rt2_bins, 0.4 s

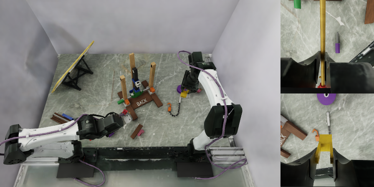R 319 -280 164, 31 -3 -95, -31 -95 -7, 30. L 134 127 128, 55 -27 -79, -77 -53 -36, 10. Camera -180 -11 963, 51 -2 -86, -1 -100 1

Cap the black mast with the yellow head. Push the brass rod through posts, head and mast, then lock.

0 131 157 160 119 82 160 255 146 153 159 163 83 111 255
